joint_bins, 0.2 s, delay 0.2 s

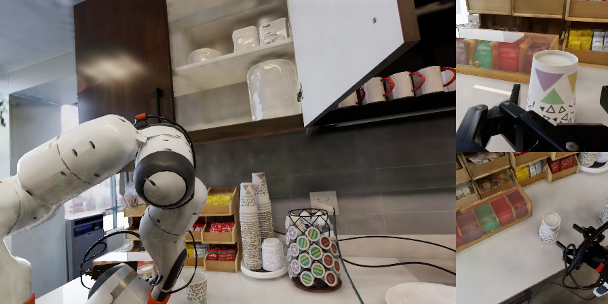R joints -48 66 36 -152 125 113 -44, 369 261 98, 70 71 -12, 71 -70 0, 85. Camera 12 -614 469, 71 69 8, 70 -71 -10

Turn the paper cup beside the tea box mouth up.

136 136 131 140 129 126 129 210
